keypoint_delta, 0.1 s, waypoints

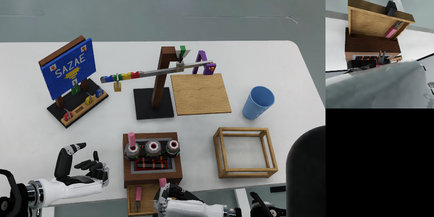R 103 778 224, -40 71 58, -89 -14 -44, 13, tips -45 126 182, -48 163 201, -49 123 148, -68 130 137, -88 137 128. L -83 688 282, 12 23 97, 68 69 -25, 28, tips 36 111 189, 39 176 200, 43 125 148, 65 130 140, 85 134 133. Camera 850, 11 86 51, 99 -13 0

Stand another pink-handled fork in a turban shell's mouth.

R490492537516424560537436575 L500500500497497501503503499t500501500i500501500m500500500
